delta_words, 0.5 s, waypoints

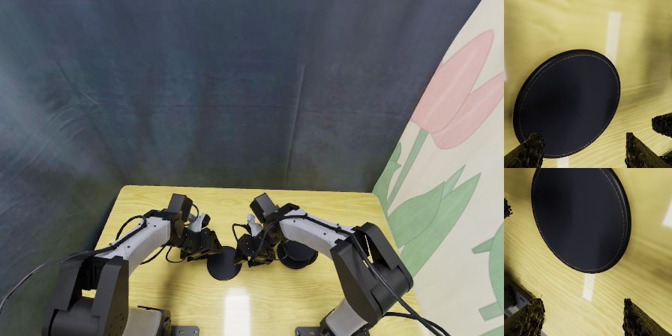R -18 753 308, -55 81 -18, 81 57 10, 54. L -110 755 339, 56 83 6, 82 -56 7, 54. Camera 816, 1 74 68, 100 -1 0

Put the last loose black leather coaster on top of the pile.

R left 11 down 30 away 29 tipaway 6 cw 3 tipright 5 open 1 L left 25 down 26 near 18 tipnear 2 ccw 3 tipleft 4 close 1
